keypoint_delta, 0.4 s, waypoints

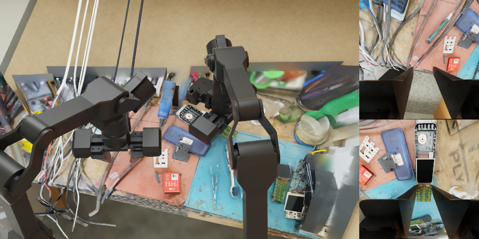R 100 1160 754, 0 100 -1, 63 0 78, 31. L -131 1133 651, 0 100 2, 100 -1 2, 41. Camera 1219, 0 83 56, 100 0 0

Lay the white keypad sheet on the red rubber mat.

R463513533503500505495500496 L500500500505500500496500500
